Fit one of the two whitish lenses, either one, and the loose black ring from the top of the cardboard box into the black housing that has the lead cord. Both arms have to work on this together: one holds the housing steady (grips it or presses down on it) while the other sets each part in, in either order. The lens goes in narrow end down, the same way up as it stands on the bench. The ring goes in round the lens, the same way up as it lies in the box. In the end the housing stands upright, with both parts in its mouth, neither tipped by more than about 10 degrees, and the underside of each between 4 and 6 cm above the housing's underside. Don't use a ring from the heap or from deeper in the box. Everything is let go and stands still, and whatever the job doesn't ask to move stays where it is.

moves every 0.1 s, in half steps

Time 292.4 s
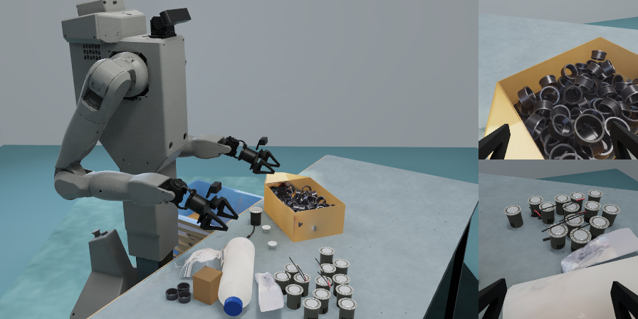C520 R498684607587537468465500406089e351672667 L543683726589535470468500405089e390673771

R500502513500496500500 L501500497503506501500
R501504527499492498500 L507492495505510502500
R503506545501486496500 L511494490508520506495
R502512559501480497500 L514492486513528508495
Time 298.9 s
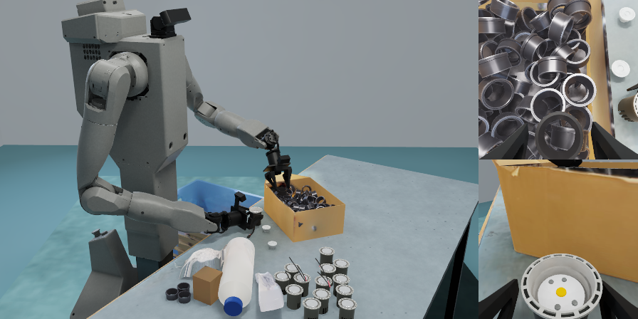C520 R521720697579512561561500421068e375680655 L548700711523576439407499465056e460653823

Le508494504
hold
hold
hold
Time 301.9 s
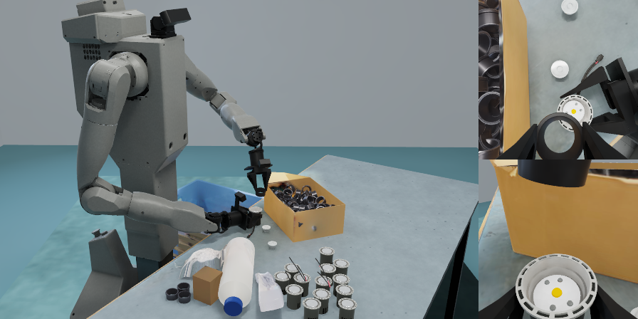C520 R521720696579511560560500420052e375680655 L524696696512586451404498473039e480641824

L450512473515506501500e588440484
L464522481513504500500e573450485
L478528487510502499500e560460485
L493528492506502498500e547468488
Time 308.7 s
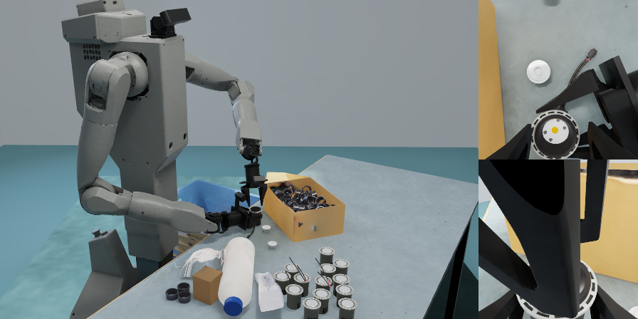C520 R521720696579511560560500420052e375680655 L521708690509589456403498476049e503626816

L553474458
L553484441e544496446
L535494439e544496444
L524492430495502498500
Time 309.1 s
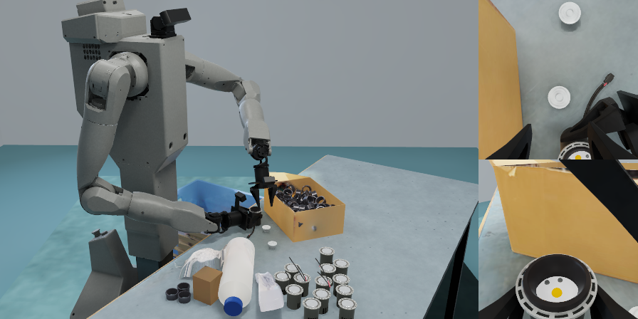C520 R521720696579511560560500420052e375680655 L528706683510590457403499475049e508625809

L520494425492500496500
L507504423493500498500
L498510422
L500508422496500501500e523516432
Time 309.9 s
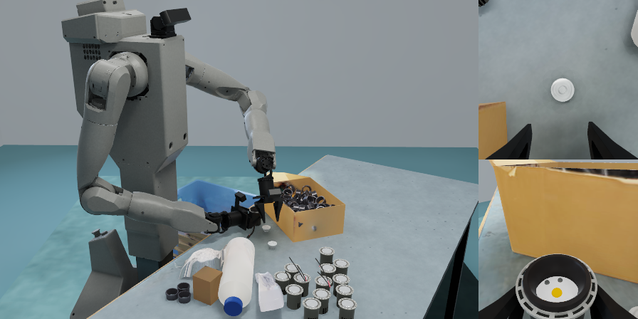C520 R521720696579511560560500420052e375680655 L533709654512586451403499475049e515632785

L504504452
L502512459497500499500
L506524475
L498528484
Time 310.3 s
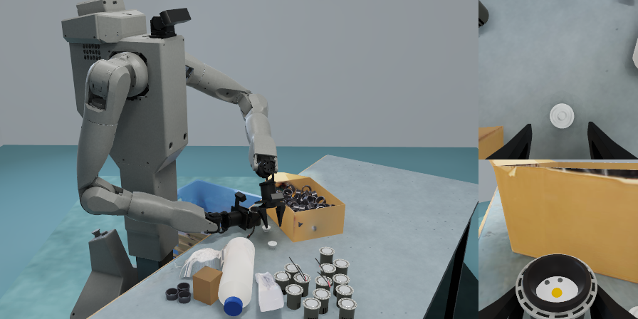C520 R521720696579511560560500420052e375680655 L535710647513585449403500475049e516634778

L499528496
L498528501
L496518501
L497514499
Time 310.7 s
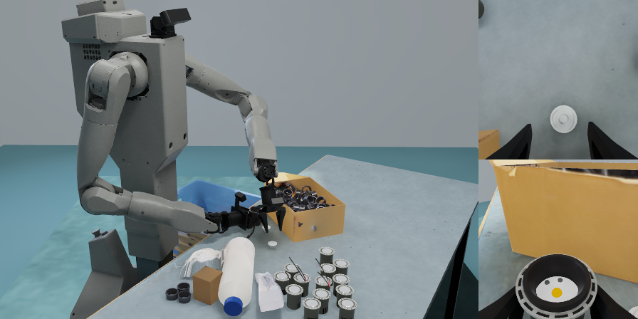C520 R521720696579511560560500420052e375680655 L535714647513585450403500475049e516636777

L499512496
L499510498
L496512499
L496514499
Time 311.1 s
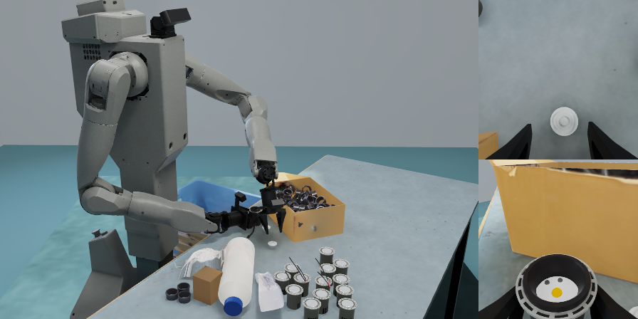C520 R521720696579511560560500420052e375680655 L535715646514585449403500475049e515636777

L497516499
L497516499
L497510499
L497504499
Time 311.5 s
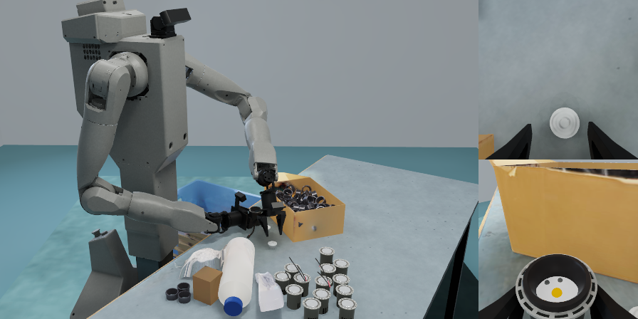C520 R521720696579511560560500420052e375680655 L535718646513585450403500475049e515637776

hold
hold
L494510496
L493518492
L491524493
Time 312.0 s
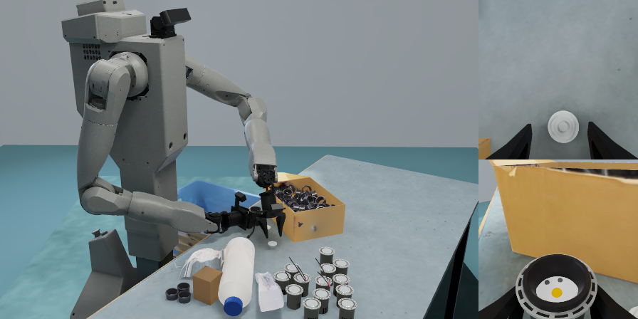C520 R521720696579511560560500420052e375680655 L535720645514585449403501475049e515638775

L492522494
L497518499
L500514500e487516500
L503514501e485518501
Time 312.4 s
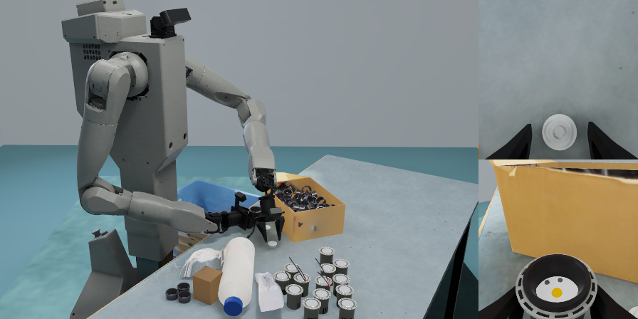C520 R521720696579511560560500420052e375680655 L534723645514585449403501475049e513640774

L496518501
L496516501
L498514501
L500508500
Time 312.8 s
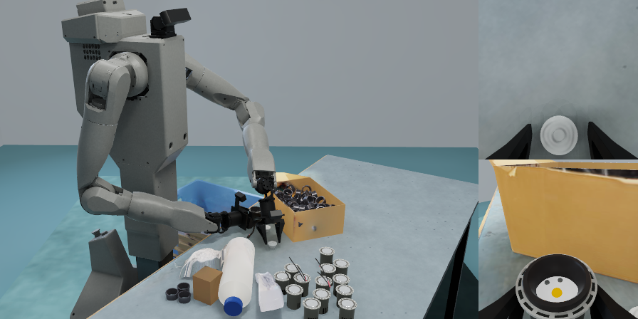C520 R521720696579511560560500420052e375680655 L534725645513585449403500475049e512641774

L501504502
hold
hold
hold
L500500500500500500476
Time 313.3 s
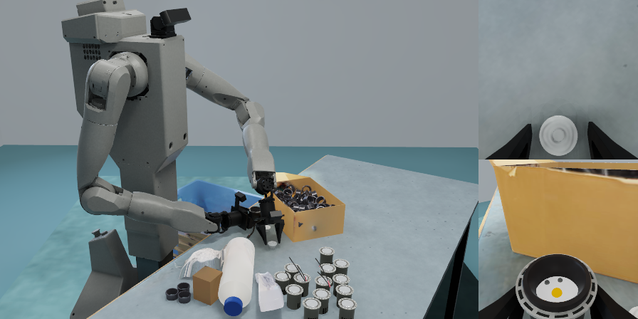C520 R521720696579511560560500420052e375680655 L534726645513585449403500475044e512642773

L500500500500500500476
L500500500500500500487
L500500500500500500495
L500500500500500500495
L500500500500500500495
L500500500500500500504
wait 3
L500484500500500500506
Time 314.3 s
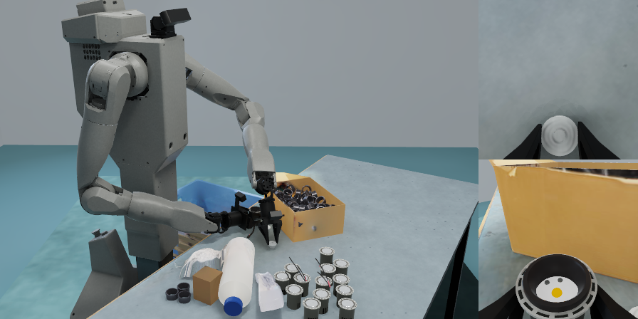C520 R521720696579511560560500420052e375680655 L534726645513585449403500475031e512641774

L500466500
L497444516
L496430531
L501422561
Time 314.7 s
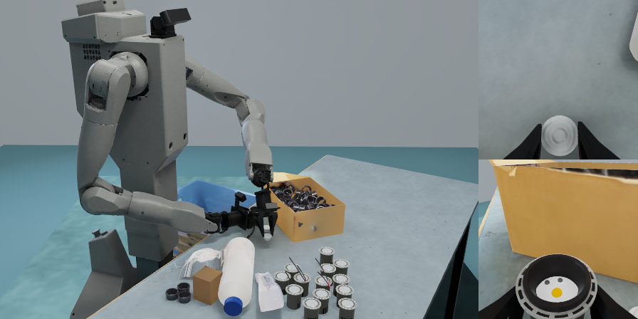C520 R521720696579511560560500420052e375680655 L529716647511585449403499477031e512639779

L500422577
L492444584
L490468584
L490480580
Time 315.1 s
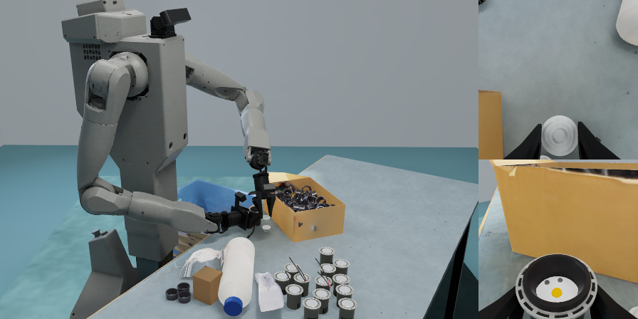C520 R521720696579511560560500420052e375680655 L528705661512585448403499476031e512633794

L490484578
L488486581e486462573
L486488581e482460574
L487486583
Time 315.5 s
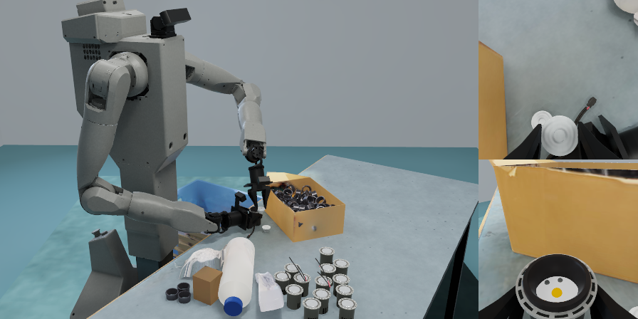C520 R521720696579511560560500420052e375680655 L524704676511586450403499476031e509627807

L490482580
L495486563
L495490557
L491492552
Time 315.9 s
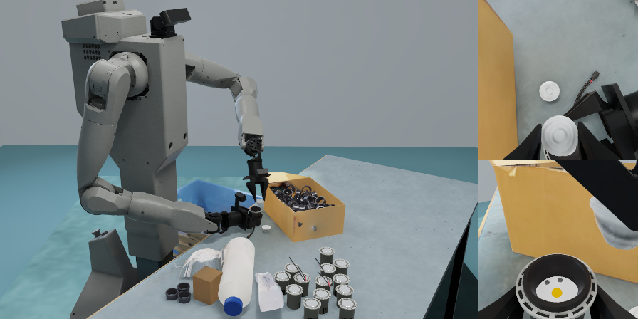C520 R521720696579511560560500420052e375680655 L523701687512585449403500476031e505622817

L490490538
L498502530
L499512522
L496518514
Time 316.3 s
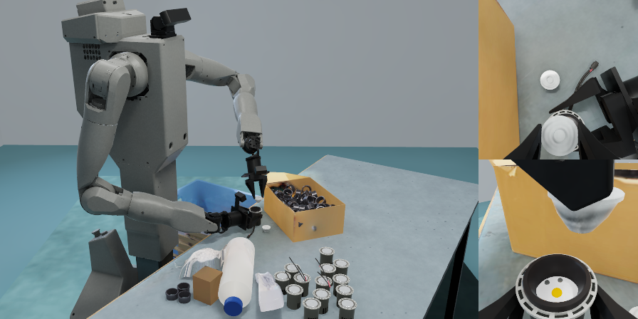C520 R521720696579511560560500420052e375680655 L522701691513585449403500476031e502620821

L501522508e487514505
L501520504e488518502
L496524506
L493520505
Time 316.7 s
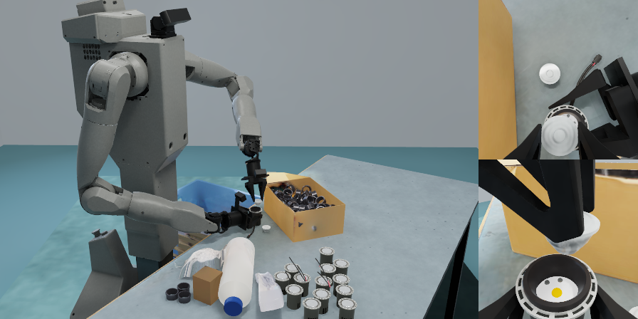C520 R521720696579511560560500420052e375680655 L522705693513585450403500475031e501622821

L498516501
L501514497
L501514497
L499510498
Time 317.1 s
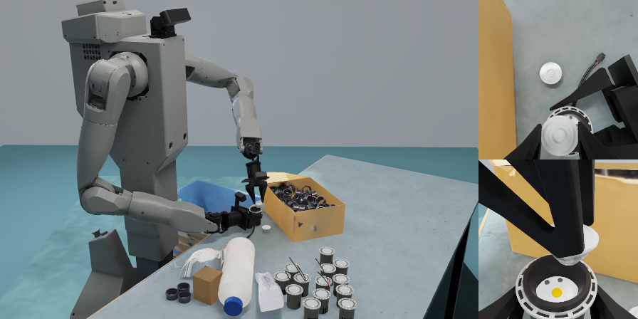C520 R521720696579511560560500420052e375680655 L522707692513585449403500475031e501623821

hold
hold
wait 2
L496506501
L494510502
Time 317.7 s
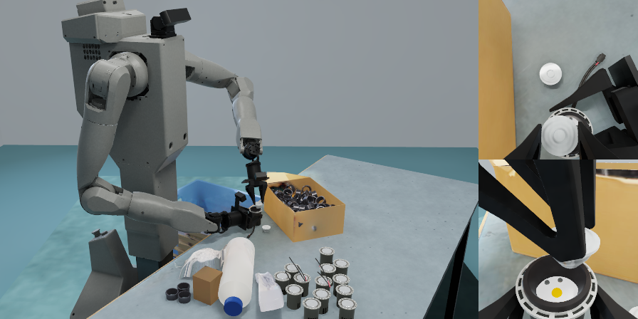C520 R521720696579511560560500420052e375680655 L522708692513585449403500475031e501623820

L494510502
L494510500
L494510500
L496508499
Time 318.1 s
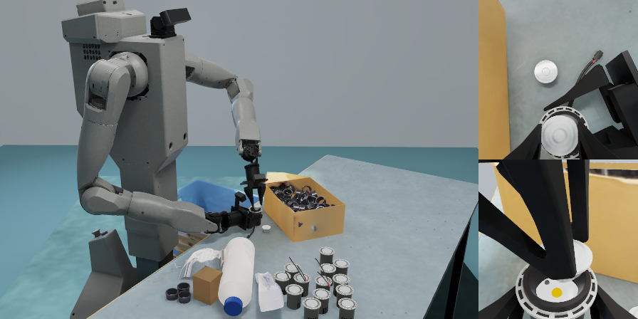C520 R521720696579511560560500420052e375680655 L521710692513585449403500476031e500624820

L494510502
L494512502e488514502
L496508501e488514502
L492508503
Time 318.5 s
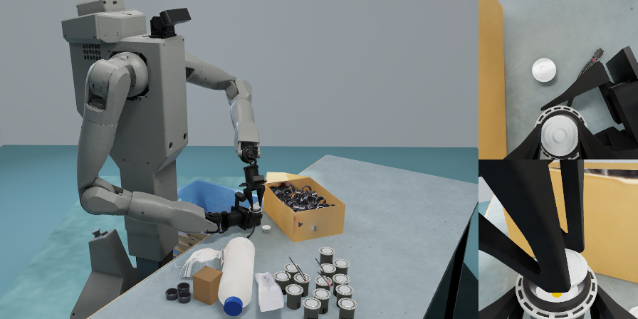C520 R521720696579511560560500420052e375680655 L520711692514585449403501475031e499626821

L494504502
hold
hold
L504498501
L508496499
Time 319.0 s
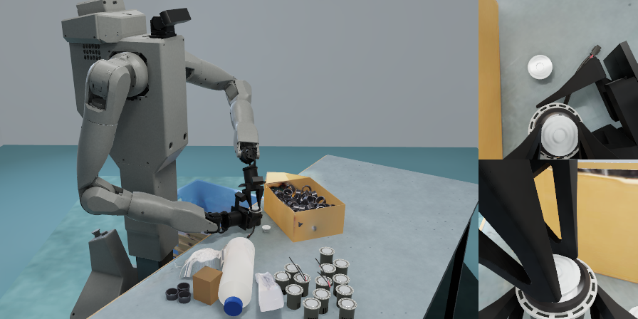C520 R521720696579511560560500420052e375680655 L519712693513585449403500475031e498626821

L508498499
L506498498
hold
hold
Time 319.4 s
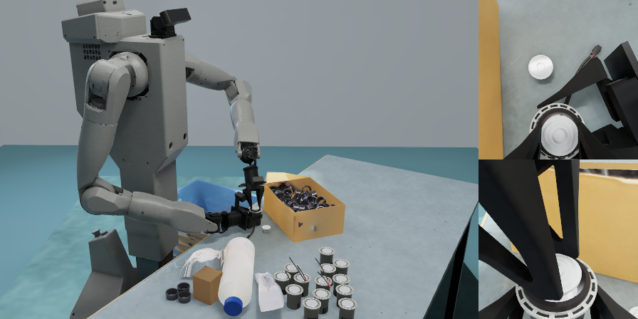C520 R521720696579511560560500420052e375680655 L519712693512585449403500476031e498626820

L502500499500500500514
L502498499500500500510
L504498501499498498506
hold
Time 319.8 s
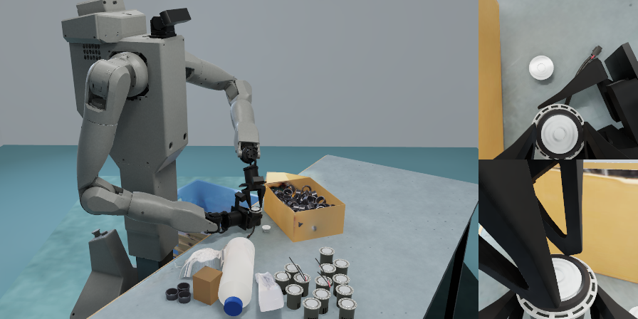C520 R521720696579511560560500420052e375680655 L520712693513585449403500475041e499626820

hold
hold
L500488500
L500476500
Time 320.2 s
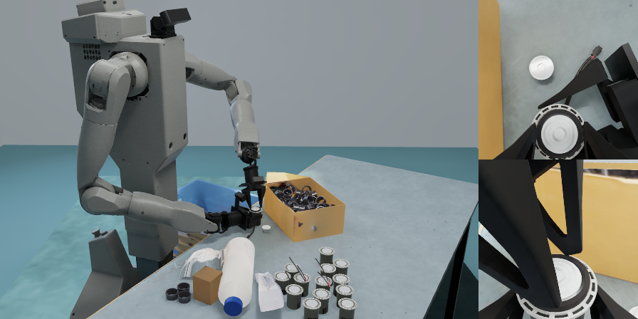C520 R521720696579511560560500420052e375680655 L519712692512585449403499475041e499626821

L500458500
L503444501
L508450504
L506462504
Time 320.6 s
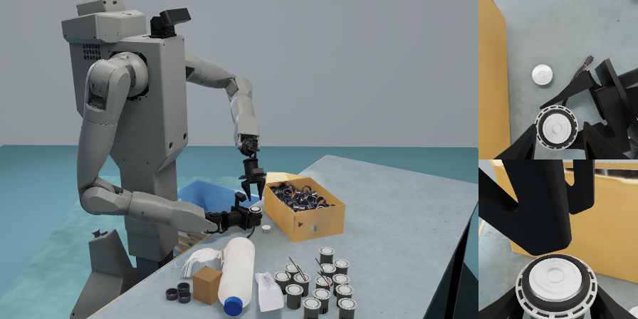C520 R521720696579511560560500420052e375680655 L519703692512585449403499475041e499623822

L501482504
L499492504
L501498504
L501500504
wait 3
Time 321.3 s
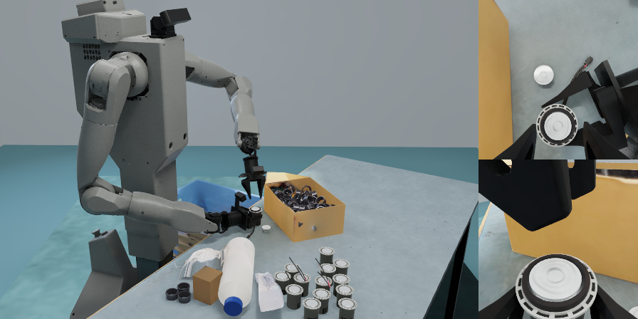C520 R521720696579511560560500420052e375680655 L519701692512585449403499475041e499622822

hold
hold
hold
R501500502500500500521
R500500500500500500521
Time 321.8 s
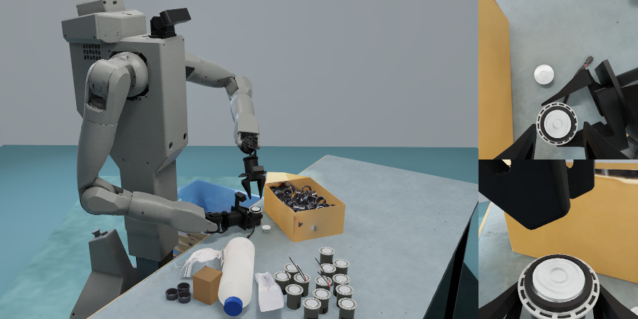C520 R521720696579511560560500420063e375680655 L519701692513585449403499475041e499622823

R502500499500500500515
hold
hold
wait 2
R486498490 L503488508
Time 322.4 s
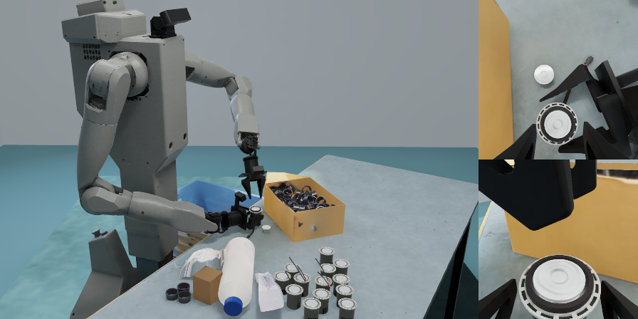C520 R521719697579511560560500420071e374680654 L519701692513585449403499475041e499622823

R472494480 L504476511
R454488466 L509462518
R442490455 L509458518
R452492466 L507468514
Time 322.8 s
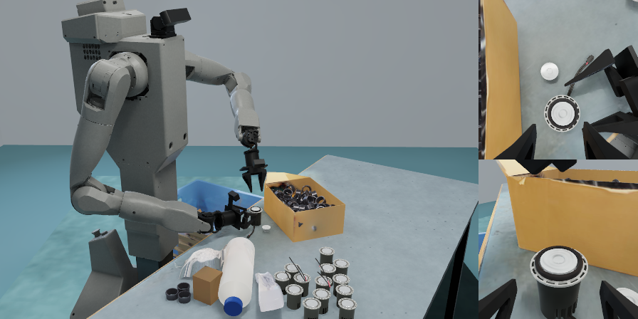C520 R514716690579511560560499420071e367678651 L521694695513585449403500475041e498618826

R458472472 L506468517
R461446474 L505462520e500464519
R467440480 L507458519e502462518
R474464480 L514460514
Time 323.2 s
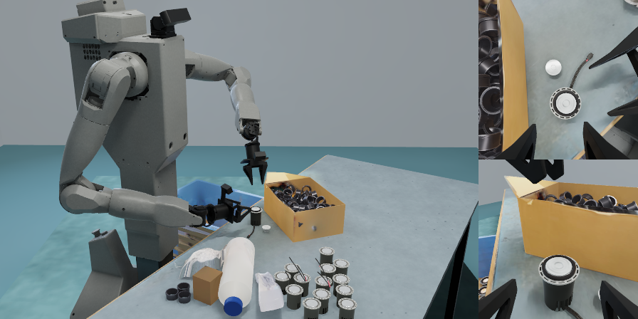C520 R508706686579510560560499420071e360676648 L522687699513585449403500475041e498613829

R484486491 L508478506
R490498497 L501494502
L496504501
L496504499
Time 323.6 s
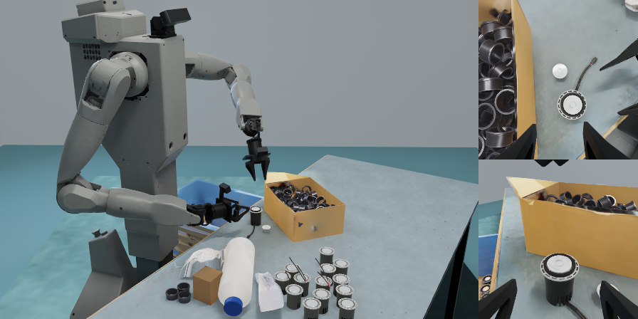C520 R507706685579511560560499420071e358675647 L524684699515585449403501475041e498611830

L496502499
hold
hold
hold
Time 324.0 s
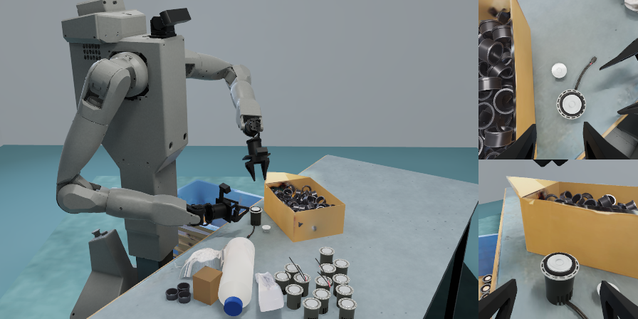C520 R507706685579511560560499420071e358675647 L523685699514585449403501475041e498611830

hold
hold
hold
hold
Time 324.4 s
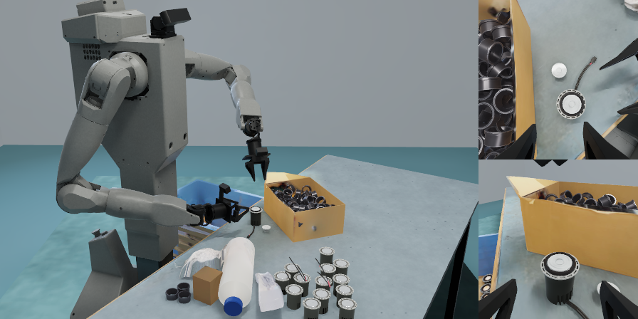C520 R507706685579511560560499420071e358675647 L523685699514585449403501475041e498611830

hold
hold
hold
hold
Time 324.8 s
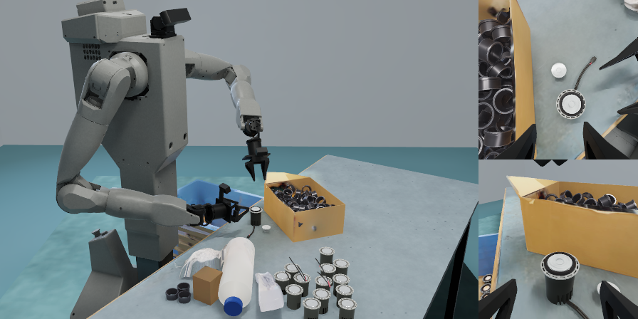C520 R507706685579511560560499420071e358675647 L523685699514585449403501475041e498611830

done
